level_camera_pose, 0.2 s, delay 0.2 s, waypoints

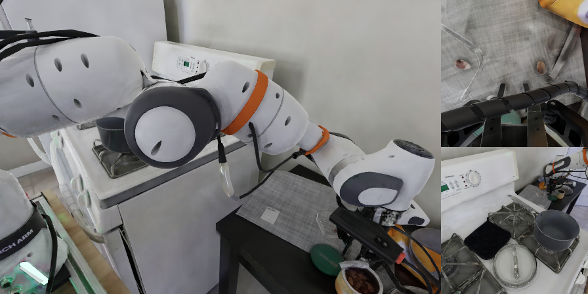R 375 552 355, -1 100 0, 58 0 -82, 28. Camera 404, 1 52 86, 100 -2 0
R594638339499600500558500418028

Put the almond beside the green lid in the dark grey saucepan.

R591638337500600501558501419028
